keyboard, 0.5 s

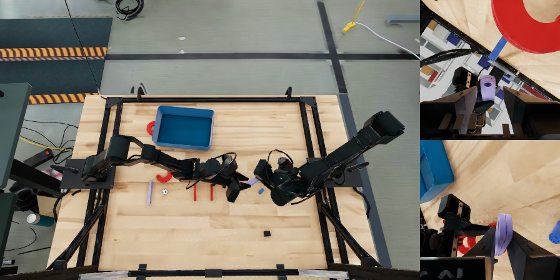R 189 924 250, -56 75 35, 66 66 -36, 9. L 146 944 237, 94 32 -9, -11 56 82, 35. Camera 1036, 1 92 40, 100 -1 0

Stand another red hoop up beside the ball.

R> d8 f1 s2 k5 q5 l3 x9 L> a28 r5 w4 i1 j1
